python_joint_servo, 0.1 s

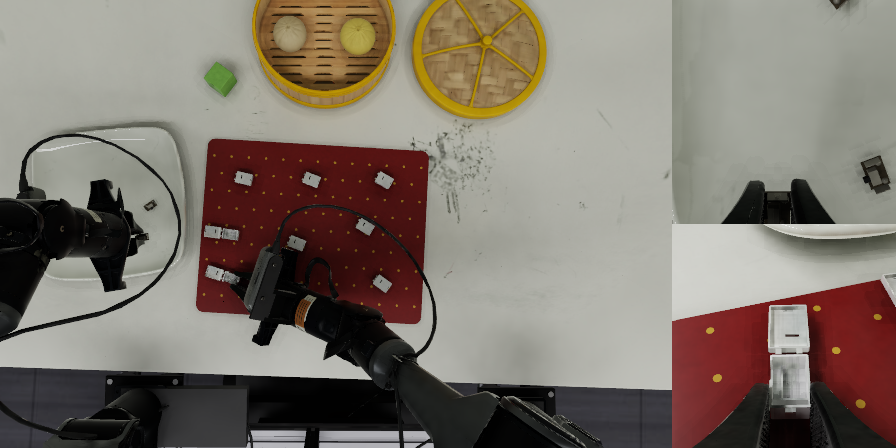R joints 58 122 -52 -21 -36 9, 205 148 16, 23 83 -51, 96 -27 0, 15. L joints -1 92 -53 -1 56 -101, 268 301 61, -2 0 -100, 98 20 -2, 9. Camera 267 6 696, 5 0 -100, 3 -100 1
right.servo_j([1.015, 2.122, -0.901, -0.359, -0.621, 0.154])
right.gripper.move(0.015)
left.servo_j([-0.017, 1.608, -0.931, -0.009, 0.984, -1.757])
left.gripper.move(0.009)

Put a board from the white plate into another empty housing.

right.gripper.move(0.006)
left.servo_j([-0.155, 1.557, -0.887, 0.009, 0.992, -1.741])
left.gripper.move(0.000)
